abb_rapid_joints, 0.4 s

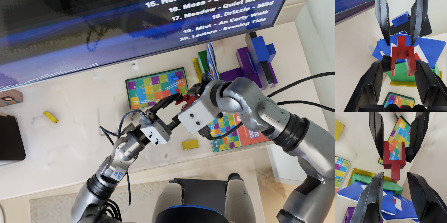R joints -97 -48 57 0 16 15 71, 313 13 179, 16 51 -85, 66 58 47, 30. L joints -20 52 -13 -33 -24 13 -14, 304 47 158, 66 -75 -2, -67 -57 -48, 38. Camera 156 -6 850, 18 12 -98, 3 -99 -12
T_ROB_R: MoveAbsJ [-96.5,-48.3,56.6,0.1,16.1,15.1,70.9], vmax, fine, tool0;
T_ROB_R: g_MoveTo 29.7;
T_ROB_L: MoveAbsJ [-20.3,51.8,-12.6,-33.2,-23.7,13.1,-14.5], vmax, fine, tool0;
T_ROB_L: g_MoveTo 37.6;

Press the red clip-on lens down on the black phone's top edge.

T_ROB_R: MoveAbsJ [-96.1,-47.7,57.1,0.1,15.6,15.4,70.1], vmax, fine, tool0;
T_ROB_R: g_MoveTo 0.0;
T_ROB_L: MoveAbsJ [-20.3,51.8,-12.6,-33.2,-23.7,13.1,-14.4], vmax, fine, tool0;
T_ROB_L: g_MoveTo 0.0;
